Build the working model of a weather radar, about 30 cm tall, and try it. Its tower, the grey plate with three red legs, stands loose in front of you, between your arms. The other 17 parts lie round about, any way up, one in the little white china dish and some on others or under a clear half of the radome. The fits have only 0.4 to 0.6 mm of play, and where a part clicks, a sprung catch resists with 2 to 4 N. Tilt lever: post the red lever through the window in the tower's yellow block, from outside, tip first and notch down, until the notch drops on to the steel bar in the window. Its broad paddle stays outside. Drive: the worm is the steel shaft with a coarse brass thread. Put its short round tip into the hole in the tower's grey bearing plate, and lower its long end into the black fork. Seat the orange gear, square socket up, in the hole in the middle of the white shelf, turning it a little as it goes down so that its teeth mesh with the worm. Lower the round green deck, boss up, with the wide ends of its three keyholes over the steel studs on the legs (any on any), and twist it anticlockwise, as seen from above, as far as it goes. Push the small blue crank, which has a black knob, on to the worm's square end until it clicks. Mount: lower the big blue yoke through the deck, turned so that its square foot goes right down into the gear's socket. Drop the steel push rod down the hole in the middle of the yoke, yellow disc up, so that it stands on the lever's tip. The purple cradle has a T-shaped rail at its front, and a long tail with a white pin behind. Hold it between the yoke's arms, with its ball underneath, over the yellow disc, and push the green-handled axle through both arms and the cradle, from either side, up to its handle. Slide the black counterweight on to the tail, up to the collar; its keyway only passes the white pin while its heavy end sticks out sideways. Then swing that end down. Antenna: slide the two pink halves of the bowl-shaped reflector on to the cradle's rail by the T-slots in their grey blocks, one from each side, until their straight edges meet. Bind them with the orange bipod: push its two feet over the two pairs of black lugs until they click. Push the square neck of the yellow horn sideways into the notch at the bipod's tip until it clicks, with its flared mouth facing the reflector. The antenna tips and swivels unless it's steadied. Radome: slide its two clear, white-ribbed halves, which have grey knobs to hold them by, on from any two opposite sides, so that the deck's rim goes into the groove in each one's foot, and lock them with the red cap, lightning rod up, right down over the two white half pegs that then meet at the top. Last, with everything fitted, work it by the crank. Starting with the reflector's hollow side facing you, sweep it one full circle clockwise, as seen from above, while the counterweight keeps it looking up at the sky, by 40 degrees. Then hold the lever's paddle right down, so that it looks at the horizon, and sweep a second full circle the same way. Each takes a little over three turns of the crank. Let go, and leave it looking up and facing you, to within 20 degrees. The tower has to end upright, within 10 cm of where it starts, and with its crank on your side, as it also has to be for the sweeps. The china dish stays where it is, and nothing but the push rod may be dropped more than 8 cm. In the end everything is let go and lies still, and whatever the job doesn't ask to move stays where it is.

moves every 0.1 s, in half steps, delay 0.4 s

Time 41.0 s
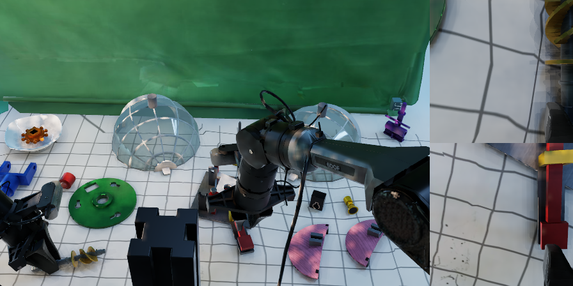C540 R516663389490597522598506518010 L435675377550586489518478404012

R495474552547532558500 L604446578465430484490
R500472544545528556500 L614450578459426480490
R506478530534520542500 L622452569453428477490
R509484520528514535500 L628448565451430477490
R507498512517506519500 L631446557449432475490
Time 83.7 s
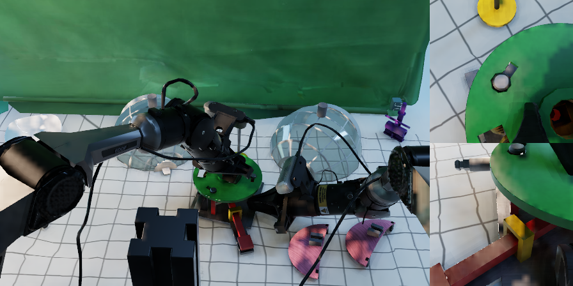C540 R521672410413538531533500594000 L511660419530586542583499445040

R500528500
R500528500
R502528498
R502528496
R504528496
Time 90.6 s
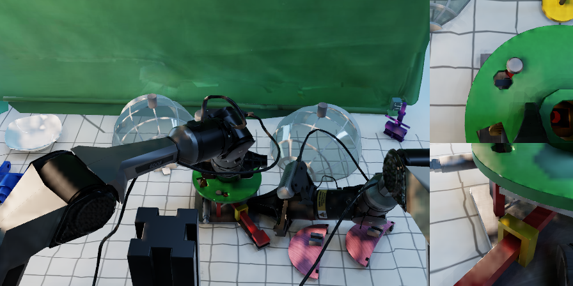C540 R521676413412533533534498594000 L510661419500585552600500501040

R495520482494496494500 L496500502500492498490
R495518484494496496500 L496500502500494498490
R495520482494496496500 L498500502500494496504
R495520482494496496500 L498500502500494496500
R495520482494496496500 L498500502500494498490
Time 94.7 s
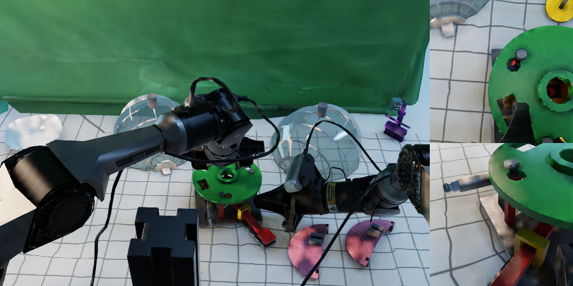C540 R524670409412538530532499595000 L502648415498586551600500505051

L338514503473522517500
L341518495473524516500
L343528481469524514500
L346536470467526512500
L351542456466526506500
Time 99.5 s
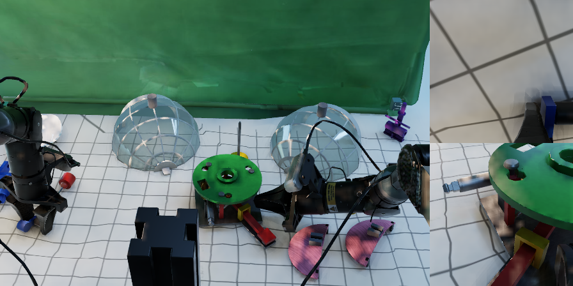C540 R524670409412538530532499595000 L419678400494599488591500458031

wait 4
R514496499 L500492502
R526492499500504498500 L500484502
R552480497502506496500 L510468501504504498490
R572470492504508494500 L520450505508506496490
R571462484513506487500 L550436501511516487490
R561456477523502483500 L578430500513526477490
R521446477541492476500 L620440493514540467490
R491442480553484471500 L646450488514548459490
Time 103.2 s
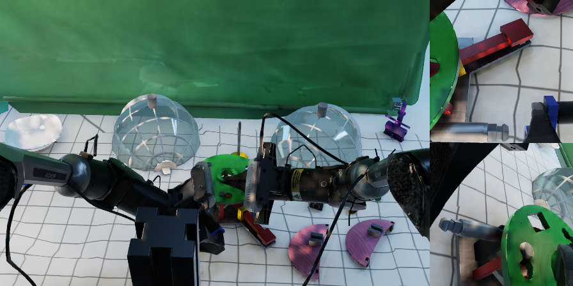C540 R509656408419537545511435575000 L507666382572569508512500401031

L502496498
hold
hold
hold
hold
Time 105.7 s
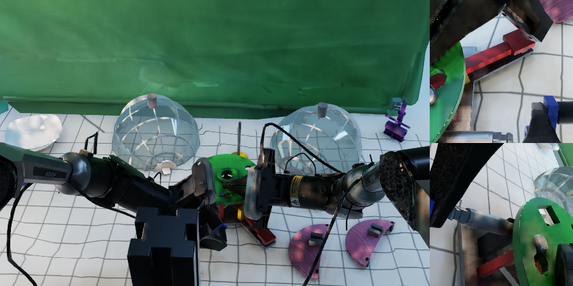C540 R509659409418534545512432573000 L508664383573568508511500401032

R508530496494502494500 L498510504496500506490
R508530496494502494500 L498510506
R508528494494502494500 L496510508
R508528492494502494500 L496508508
R508528492492502494500 L496508508
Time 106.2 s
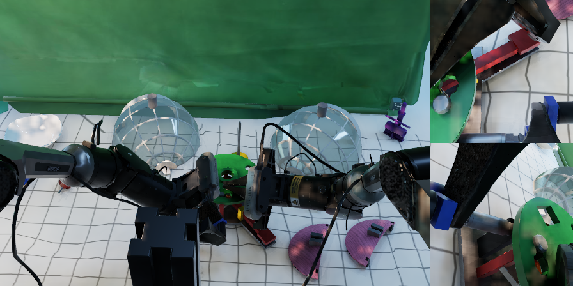C540 R509659409418534545512432573000 L508663385569572507508502400032

R507528490492502494500 L497506510
R507528490492502494500 L497506510
R507528488494502494500 L497508510
R507528488494502494500 L495508510
R507528486494500494500 L497506510
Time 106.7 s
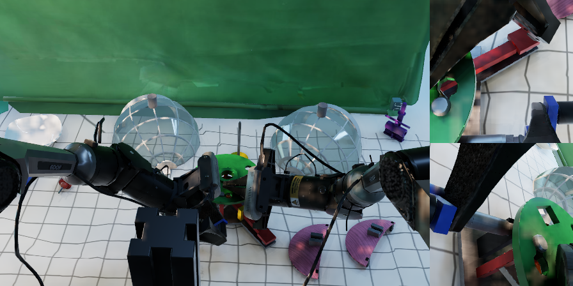C540 R509659409418534545512432573000 L508663385569572506507501400032

R505528488494500494500 L496506508
R505528488492500494500 L496504508
R505528488492500494500 L497502510
R505528488492500494500 L499502510
R505528486492500494500 L501500512
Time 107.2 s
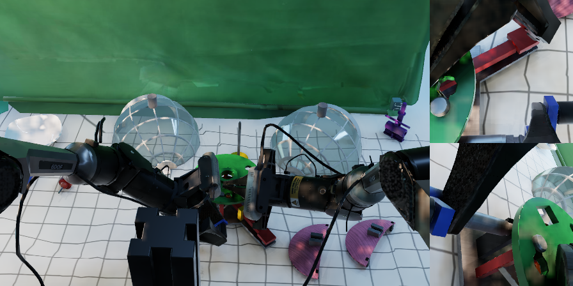C540 R509659409418533546513432572000 L508664385569573505507500400032

R507530486492500494500 L503498512
R507528486492500494500 L501498512
R505528488492500494500 L501498512
R505528488492500494500 L501498510
R505528488492500494500 L501498512
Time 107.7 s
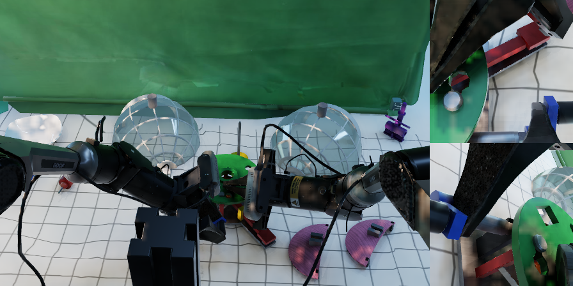C540 R509659409418533546513432572000 L507665388568573506508501400032

R505528488492500494500 L501498510
R505524490494502494500 L501498510
R505524490494502494500 L501498510
R505524490494500494500 L501498510
R505524490494500496500 L501498510
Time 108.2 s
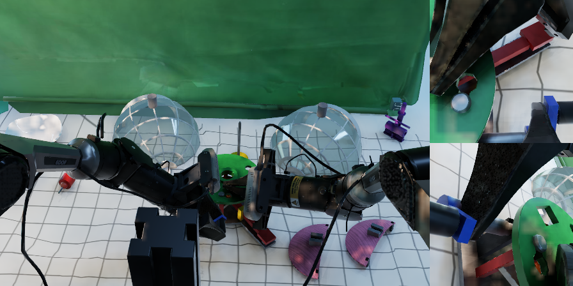C540 R509659409418533546513432572000 L507665388568573504507499400032

R503522490494500496500 L500498508
R505524490494500494500 L500498508
R505524490494500494500 L500498508
R505524490494500494500 L502498498
R505524490494500494500 L505498488
R505524490494500494500 L503498488
R505524490494500494500 L503498490
R503524490494500496500 L503498490
R503524490494500496500 L503498490
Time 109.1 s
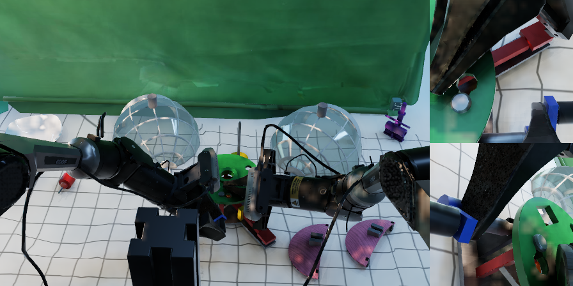C540 R509659409418533546513432572000 L507665388568573504507499400032

R505524490494500494500 L503498490
R505524490494500494500 L503498490
R505524490492500494500 L501498490
R505524490492500494500 L502498492
R505524490492500496500 L502498492
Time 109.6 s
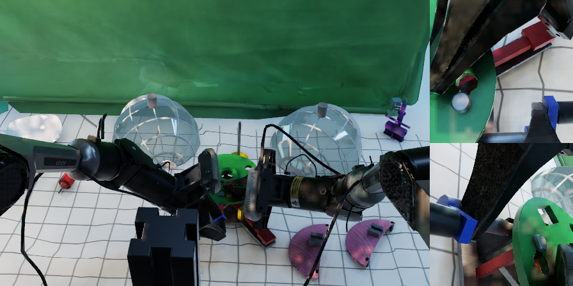C540 R509659409418533546513432572000 L508665388568573506508500400032

R503522490494500496500 L502498494
R503524490494500496500 L502498494
R505524490494500494500 L502498496
R505524490494500494500 L502498496
R505524490494500494500
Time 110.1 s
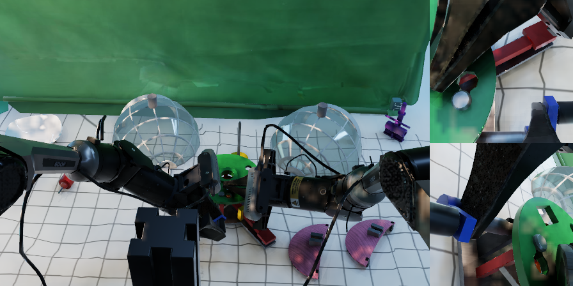C540 R509659409418533546513432572000 L507665388568573507509501400032

R511504487494500494500 L502500498500500500514
R519484485494500494500 L502500498500500500514
R525466483494502494500 L496496498500500500510
R525450487 L488492501
R516452495 L476480499
R506458502 L466470496
R502468504504500504500 L454464493
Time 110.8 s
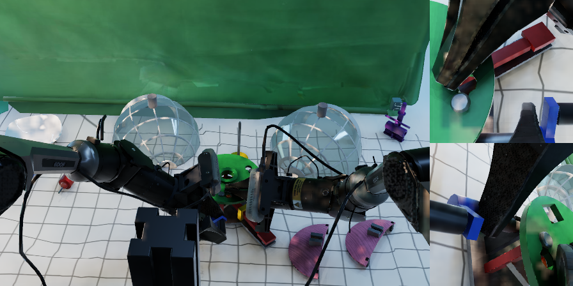C540 R511660406419538545511435575000 L508664388568573507509502400044

R500470506504500504500 L449460491
R500470506506500504500 L455468490
R500470506506500504500 L464478492
R500474506506500504500 L478492493
R498482504 L486502495
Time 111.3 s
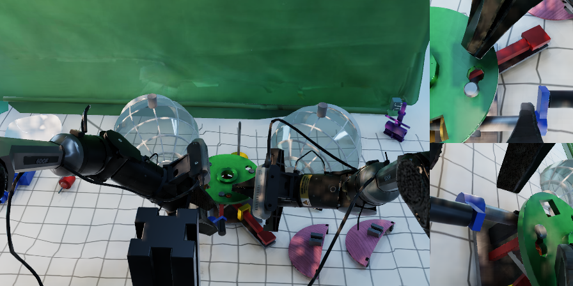C540 R513657405420541544510437577000 L502656388569572509509503400045

R498488504 L492506494
R496490502 L494506496
R496492502 L494506496
R498494502 L494506496
R498496500 L494506498
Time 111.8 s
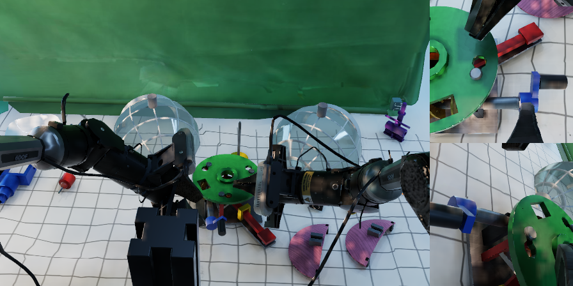C540 R514655405420539545511435575000 L498653387569572508509503400045

L496504498
hold
hold
hold
hold
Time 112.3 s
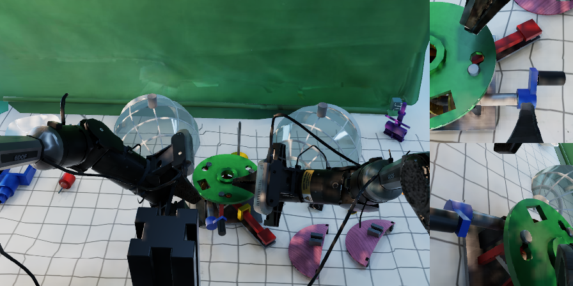C540 R513654406419538545511435575000 L497653387568573508509502400045

L489504511498494502500
L477506521498488504500
L450510545496476506500
L429514564494466508500
L400518582493452510506
L381520593493444512506
L367520593493440512505
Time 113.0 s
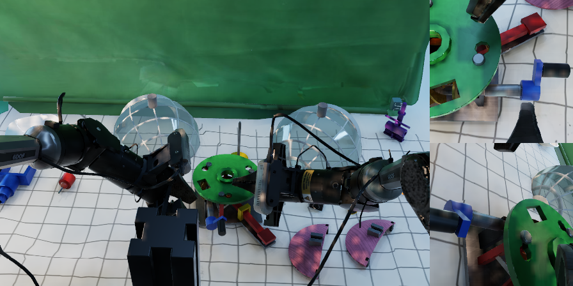C540 R513654406419538545511435575000 L494654389567574509514500401045

L359518590495438512500
L354514582495438512500
L350512574497438510500
L345512565497438510500
L343510557496438508500
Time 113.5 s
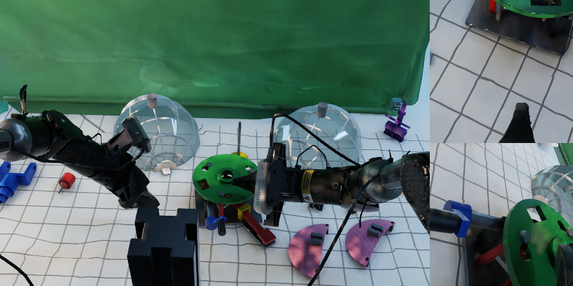C540 R513654406419538545511435575000 L469658404554580526549495413052

L340508547498438508500
L338506539498438508500
L335504529500438508500
L335502521500438508500
L348500512502444508500
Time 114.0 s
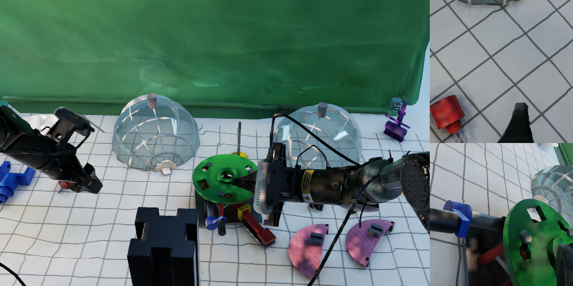C540 R513654406419538545511435575000 L441661414536585539579495439052

L364498505502450506500
L398496504504464506500
L424496506504474506500
L456494510504486504500
L477494511504494504500
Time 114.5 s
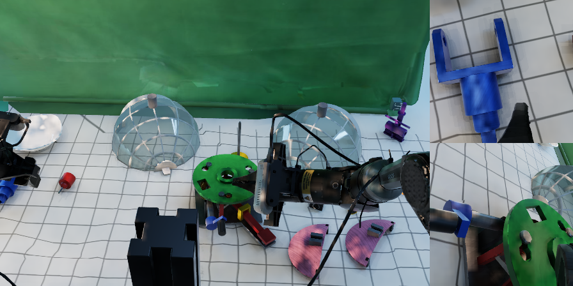C540 R513654406419538545511435575000 L406662416512587547598497481052

L487494513504498504500
L491496513
L491496513
L491496513
L493496510
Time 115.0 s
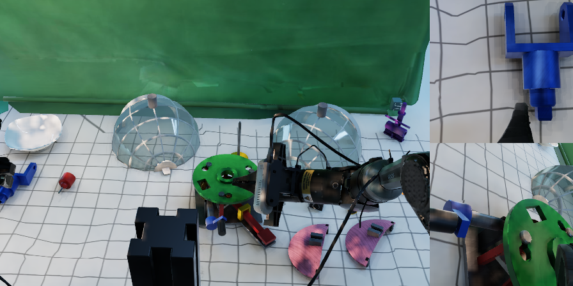C540 R513654406419538545511435575000 L398662415506588548600498492052

L494496506
L498498504
hold
hold
hold
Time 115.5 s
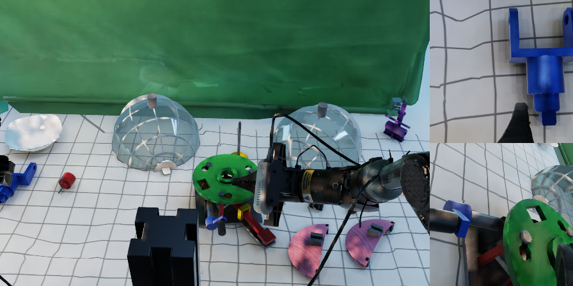C540 R513654406419538545511435575000 L397662417504587549600499492052

hold
L504506504
L506512508
L505524514
L507532520
L507542526
L510546532
L510544532
L508540530
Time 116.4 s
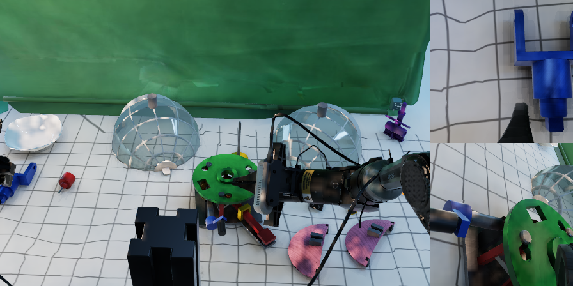C540 R513654406419538545511435575000 L396665418503587549600500493052

L507530524
L507522520
L507514514
L507510510
L506504506
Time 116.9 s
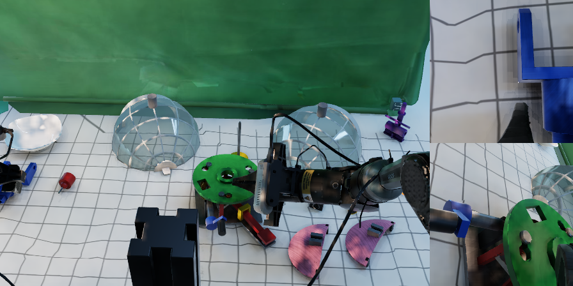C540 R513654406419538545511435575000 L397675424503587549600500493052

L506500504
L506498504
L506498504
L504500502
L502500502
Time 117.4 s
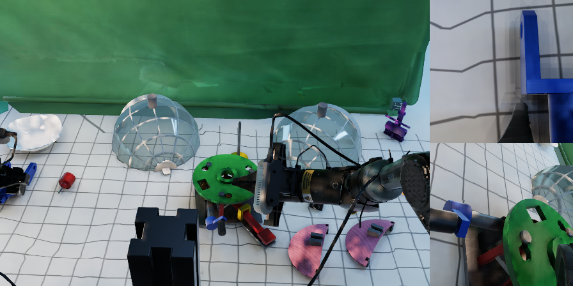C540 R513654406419538545511435575000 L397677425503587549600500493052

hold
hold
L502500500498500500460
L500500500498500502460
L500500498498500500461
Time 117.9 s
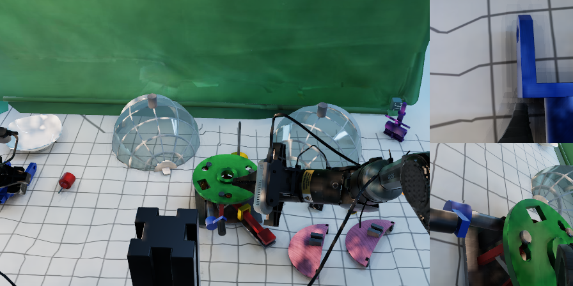C540 R513654406419538545511435575000 L397677426504587549600500493052

L500500498500500500466
L500500498500500500466
L500500498500500500466
hold
hold
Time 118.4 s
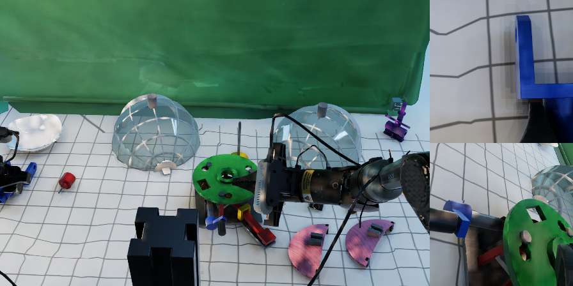C540 R513654406419538545511435575000 L398677426504587549600500492034

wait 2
R498492508496506502515 L500494498
R497484516492512504515 L502486498
R500468534485530511524 L502464496
R503458550477544515515 L500442494
R507444558467558526520 L514418495504506508490
R513434557460568534514 L524400505513510515490
R517432549456570542519 L553398517525520527490
R518434539454570547513 L579408524532530534490
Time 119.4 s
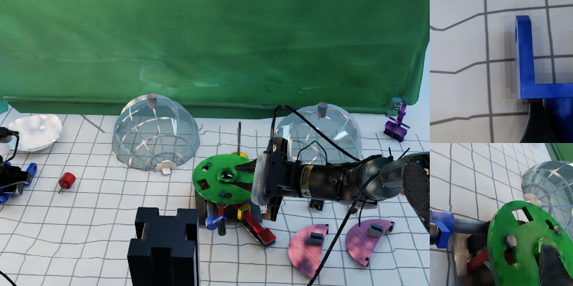C540 R513650410424537553524440577029 L399676424505588546600498492034

R519440523455566551519 L612424526542540538490
R519442513453564553514 L630430531550546539490
R516448499453560555519 L640422530560548535490
R514454491453558557513 L644410528566550530490
R511462477451554559512 L645408510563550523490
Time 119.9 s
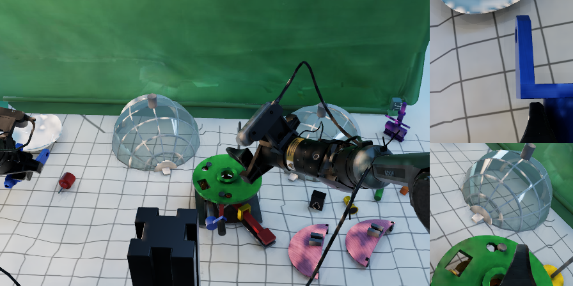C540 R516636419443537574570475567061 L412663424500584555596516476034

R508470468449554559507 L648412492559552519490
R500472458447550561500 L647412476557552513490
R493472450447546561500 L646410466556550507490
R489474439445544561500 L644406454558550501490
R484478431443542561500 L641402444558550495490
